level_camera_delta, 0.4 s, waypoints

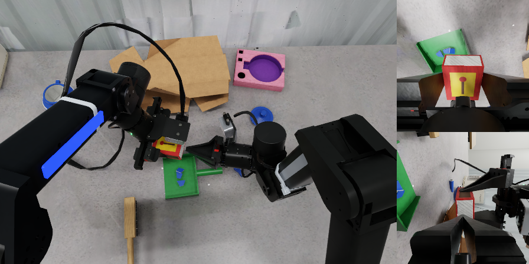R -9 620 214, -97 18 19, -17 -98 5, 0. L -70 626 229, 41 91 -9, 20 0 98, 52. Camera 740, 1 92 39, 100 -1 0

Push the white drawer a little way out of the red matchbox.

R473503507500501500500 L498501500500500501493
